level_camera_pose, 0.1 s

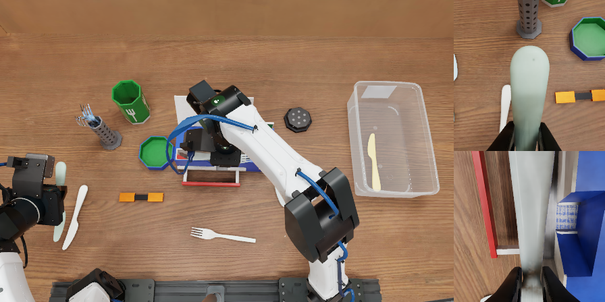R -8 745 264, 2 100 -2, 5 1 100, 16. L -356 649 156, 5 82 57, 100 0 -9, 17. Camera 861, -1 94 35, 100 1 0
R498686316502600498505501600016 L411662289505582557600500491017

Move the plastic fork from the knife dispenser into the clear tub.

R505681308501600502516498599012 L411662289505582557600500491010
